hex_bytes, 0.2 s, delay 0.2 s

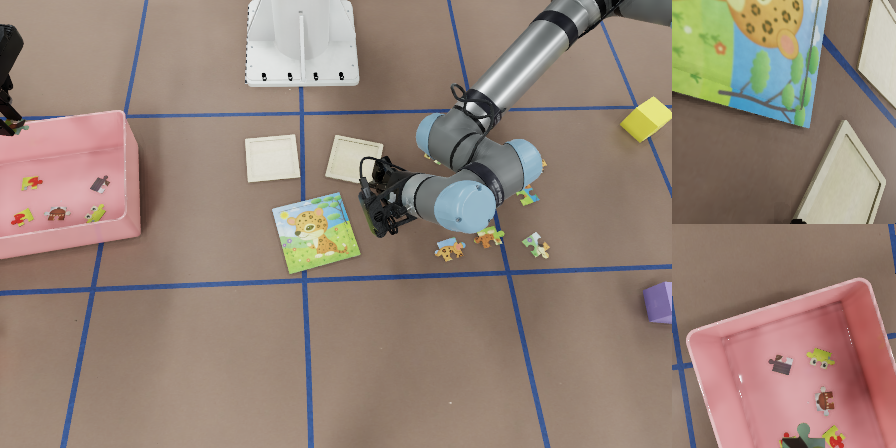R -489 580 429, -1 100 0, -9 0 -100, 27. L 113 797 455, -34 76 55, -39 -65 66, 0. Camera 815, 4 91 41, 100 -4 0

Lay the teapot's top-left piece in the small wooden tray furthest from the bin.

A177B99118007E4985FEE800800800800800800FFA
